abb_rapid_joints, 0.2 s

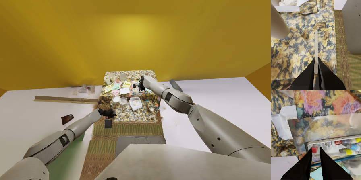R joints -52 -6 73 31 13 -15 60, 686 -3 147, -2 17 -99, 99 10 0, 22. L joints 15 47 -58 -61 10 -18 43, 405 300 18, 6 -65 -76, -100 -9 0, 8. Torso joints -606. Base. Camera 161 59 969, 54 0 -84, 0 -100 0
T_ROB_R: MoveAbsJ [-52.5,-5.7,73.3,31.3,12.8,-14.6,60.2], vmax, fine, tool0;
T_ROB_R: g_MoveTo 21.9;
T_ROB_L: MoveAbsJ [15.0,47.3,-58.4,-61.1,10.2,-18.3,43.2], vmax, fine, tool0;
T_ROB_L: g_MoveTo 8.4;
Set_torso [-605.6];
Set_base [0.0,0.0,0.0];

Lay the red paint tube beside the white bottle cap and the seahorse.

T_ROB_R: MoveAbsJ [-52.5,-5.7,73.3,31.2,12.8,-14.6,60.2], vmax, fine, tool0;
T_ROB_R: g_MoveTo 21.7;
T_ROB_L: g_MoveTo 5.2;
